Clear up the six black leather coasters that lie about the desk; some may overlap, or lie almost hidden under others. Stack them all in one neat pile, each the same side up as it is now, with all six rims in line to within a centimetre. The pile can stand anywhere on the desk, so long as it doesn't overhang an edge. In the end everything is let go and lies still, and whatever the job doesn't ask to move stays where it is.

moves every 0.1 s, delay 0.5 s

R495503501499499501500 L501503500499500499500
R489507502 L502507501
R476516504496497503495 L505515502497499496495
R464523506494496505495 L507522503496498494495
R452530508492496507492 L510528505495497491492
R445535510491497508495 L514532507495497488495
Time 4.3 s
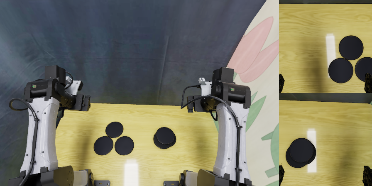C547 R568627347501588548600500499094 L433629348503589545600499496094

R436543513489497510491 L518537509494497486491
R431547515488497511494 L521541511493497484494
R424550517487496512490 L523545512492496482490
R419551518487496513493 L525547513492496481493
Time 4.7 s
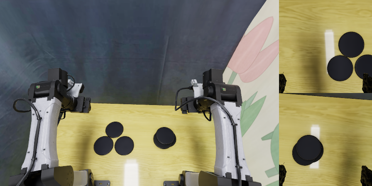C547 R557633348493590542600504506087 L433636347505592539600496498087

R413551518486495515490 L526547513492496481490
R411551516486495517493 L527546513493496481493
R412549515486495517490 L527545513493496481490
R413547513486494517494 L526544512493496481493
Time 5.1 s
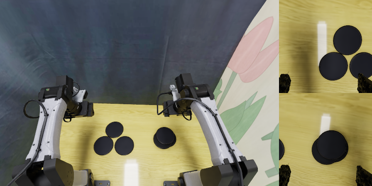C547 R536648351483595528598513514075 L436650348514595530599484504076

R417540513487494517492 L525540512493496482492
R419532515489494517495 L525537511493497482495
R429522513491495516493 L523531510494497484494
R437518510491495515500 L522527507495498485500
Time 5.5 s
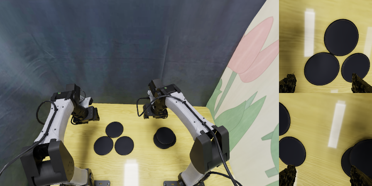C547 R510666356472595510595526519062 L442667350527594520595471512063

R453512504492496512500 L519518505496498488500
R464507501493497510500 L516512503497499490500
R477510498495498507500 L514513501498499492500
R484514497496499506500 L512519499498500493500
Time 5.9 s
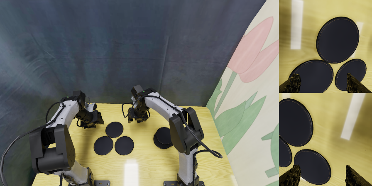C547 R487682360462592496590538521053 L446681353538591513590460519053

R488517497497499504500 L511521497498500494500
R491520494496499503500 L510518497498501494500
R494520491495499502500 L510512499499501495500
R495518490495498501500 L510508500499501495500
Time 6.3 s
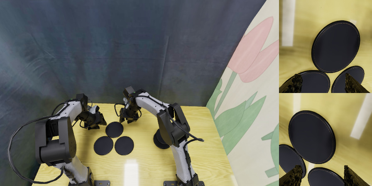C547 R477687362455589490586546521050 L448687355543589513587455521052

R495514490495498501500 L510505498499500495500
R495511490495498501500 L510503496498500495500
R495510490495499501500 L510502495497501495500
R496510489494499501500 L510500495497501495500
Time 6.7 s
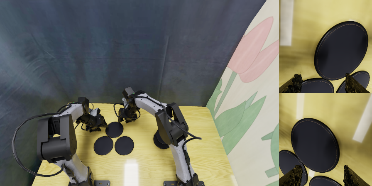C547 R475690364453588492585548522050 L448693355544589511586454522052

R496510489494498501500 L510500495497501495500
R497509490495499501500 L510500495497501495500
R499505492496499500500 L508500496498501495500
R499501495 L506500496498500496500
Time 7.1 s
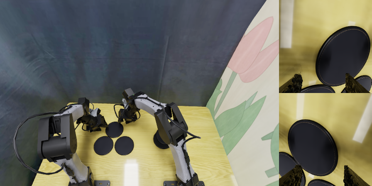C547 R475691364452588493585548522050 L448694356544589513586454521052

R499498499 L503500496498500498500
L502500496
L500501496
L500501496
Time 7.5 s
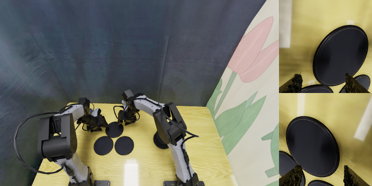C547 R474694361452587488585549521050 L450694355546588512585452521052

R500498501 L500501497
R500498501 L500501497
R500498501 L500501498
R500498501
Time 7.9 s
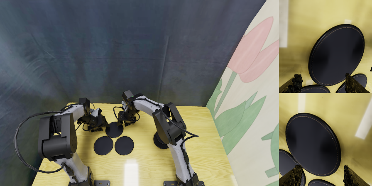C547 R474694361452587488584550521050 L451694355548587512584450521052

R500498501
R500498501
hold
hold
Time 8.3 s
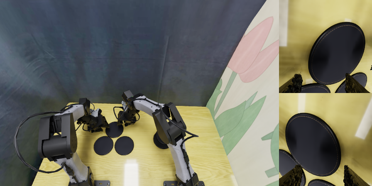C547 R474694361452587487584550521050 L451694355548587511584450522052

hold
R501504499 L500503498
R501508497 L501506497
R500511497 L503509498
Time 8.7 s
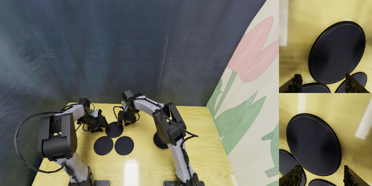C547 R474694361452587488584550521050 L451694355548587511584450522052

R498515495 L504509503
R497516496 L503508508504500501500
R497517497 L501506510504499501500
R499514498 L499503511505499501500
R501512499 L498501511505499501500
